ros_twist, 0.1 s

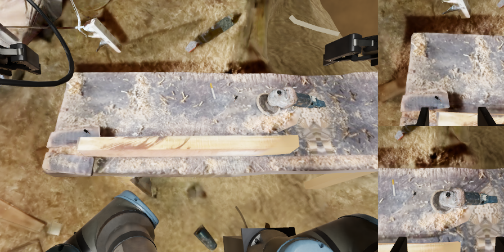R 369 -319 416, 46 -2 -89, -3 -100 1, 87. L 370 314 398, 43 1 -91, 5 -100 2, 53. Camera 80 -1 752, 42 -2 -91, -2 -100 1

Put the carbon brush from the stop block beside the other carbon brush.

right_twist: {linear: {x: 0.000, y: 0.000, z: 0.000}, angular: {x: 0.00, y: 0.00, z: 0.00}}
right_gripper: {position: 0.087}
left_twist: {linear: {x: 0.025, y: 0.025, z: -0.228}, angular: {x: -0.11, y: 0.40, z: 0.56}}
left_gripper: {position: 0.025}
